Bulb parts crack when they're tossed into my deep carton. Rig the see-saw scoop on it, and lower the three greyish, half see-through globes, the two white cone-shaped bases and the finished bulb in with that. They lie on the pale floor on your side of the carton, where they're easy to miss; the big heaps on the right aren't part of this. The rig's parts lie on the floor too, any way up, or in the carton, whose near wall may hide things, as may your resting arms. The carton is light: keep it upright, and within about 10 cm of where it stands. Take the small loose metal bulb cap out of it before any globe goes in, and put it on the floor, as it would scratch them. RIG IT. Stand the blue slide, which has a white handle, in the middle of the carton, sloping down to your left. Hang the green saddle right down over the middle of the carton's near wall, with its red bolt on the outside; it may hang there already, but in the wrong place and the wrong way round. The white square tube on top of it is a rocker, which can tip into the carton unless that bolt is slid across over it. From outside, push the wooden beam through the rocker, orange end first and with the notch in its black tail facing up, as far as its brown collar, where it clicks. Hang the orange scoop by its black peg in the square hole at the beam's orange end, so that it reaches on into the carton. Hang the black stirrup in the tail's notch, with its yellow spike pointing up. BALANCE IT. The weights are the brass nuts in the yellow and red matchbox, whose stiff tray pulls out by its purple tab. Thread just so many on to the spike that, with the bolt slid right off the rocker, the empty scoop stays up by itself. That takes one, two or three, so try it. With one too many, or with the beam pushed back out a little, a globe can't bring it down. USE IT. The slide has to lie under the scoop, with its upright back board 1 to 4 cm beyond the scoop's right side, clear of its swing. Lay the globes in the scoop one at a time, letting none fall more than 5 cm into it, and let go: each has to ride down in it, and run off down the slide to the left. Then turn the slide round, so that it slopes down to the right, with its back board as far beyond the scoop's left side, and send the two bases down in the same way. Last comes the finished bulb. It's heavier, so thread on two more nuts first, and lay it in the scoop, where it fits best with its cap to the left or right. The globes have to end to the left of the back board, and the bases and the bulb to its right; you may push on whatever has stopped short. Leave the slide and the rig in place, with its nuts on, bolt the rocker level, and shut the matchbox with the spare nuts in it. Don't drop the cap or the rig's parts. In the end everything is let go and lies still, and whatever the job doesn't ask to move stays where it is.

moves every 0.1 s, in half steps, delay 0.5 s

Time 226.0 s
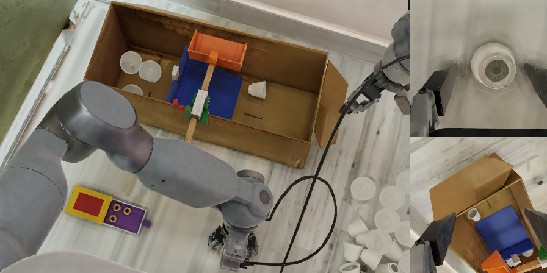C573 R578724334481598504434490425075e598587266 L521803265495597475402500520071e458672304

hold
L501500502500502500470
L500500500500502500470
L501500502500500500478
L501500502500500500494
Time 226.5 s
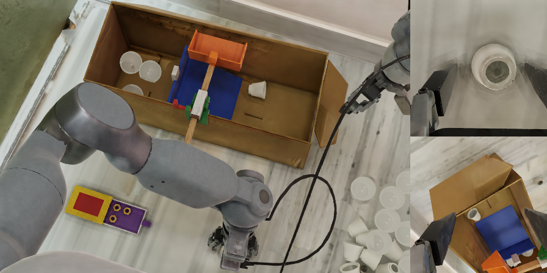C573 R578724334481598504434490425075e598587266 L521803265495597475402500520071e458672304

L502500499500500500494
L500500500500500500494
L500500500500500500504
hold
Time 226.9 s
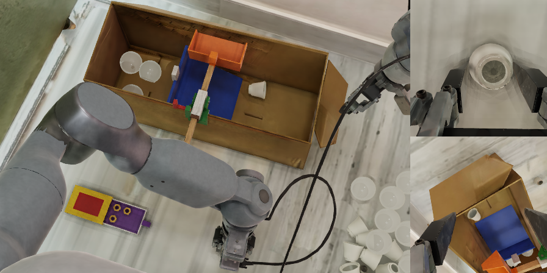C573 R578724334481598504434490425075e598587266 L521803265495597475402500520047e457672304

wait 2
L500476500
L501450502
L501416527506502498500
L500394551511504496500e452450540
L500392574511504494500e446444540
L503402582510502492500
L500410597513502495500
L498414600511502496500
